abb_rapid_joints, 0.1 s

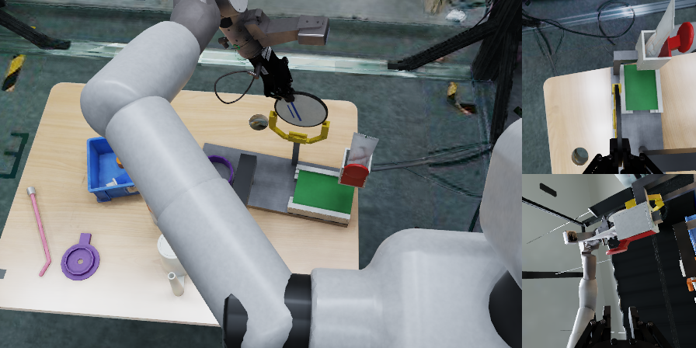R joints -8 28 -43 -68 103 36 64, 274 -26 171, 49 79 38, -18 51 -84, 22. L joints -98 38 125 -57 -52 -8 -70, 514 222 263, -8 -50 -86, -99 14 1, 5. Camera -147 225 1115, 49 4 -87, 8 -100 0
T_ROB_R: MoveAbsJ [-8.3,27.7,-42.9,-67.7,102.9,36.0,64.1], vmax, fine, tool0;
T_ROB_R: g_MoveTo 21.5;
T_ROB_L: MoveAbsJ [-98.0,38.5,125.4,-56.6,-52.0,-8.1,-70.0], vmax, fine, tool0;
T_ROB_L: g_MoveTo 4.9;

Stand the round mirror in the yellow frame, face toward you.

T_ROB_R: g_MoveTo 22.0;
T_ROB_L: MoveAbsJ [-96.0,37.7,125.7,-55.5,-51.8,-9.1,-69.0], vmax, fine, tool0;
T_ROB_L: g_MoveTo 0.0;
